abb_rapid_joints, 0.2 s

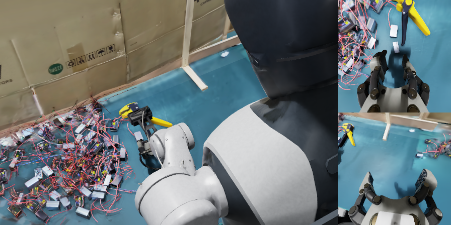R joints -109 -77 124 -132 -52 -28 62, 355 -349 169, 78 21 -60, 25 -97 -1, 121. L joints 90 -98 -68 -111 104 16 -70, 403 101 67, 58 0 -82, 0 -100 0, 38. Camera -280 410 1171, 55 -30 -78, -48 -88 0
T_ROB_R: MoveAbsJ [-108.5,-77.5,123.6,-132.2,-51.6,-27.9,61.9], vmax, fine, tool0;
T_ROB_R: g_MoveTo 120.6;
T_ROB_L: MoveAbsJ [90.1,-98.4,-68.1,-111.1,104.4,16.4,-70.0], vmax, fine, tool0;
T_ROB_L: g_MoveTo 37.7;

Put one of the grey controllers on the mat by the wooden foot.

T_ROB_L: MoveAbsJ [89.7,-98.3,-68.0,-110.7,104.2,16.5,-69.9], vmax, fine, tool0;
T_ROB_L: g_MoveTo 36.4;
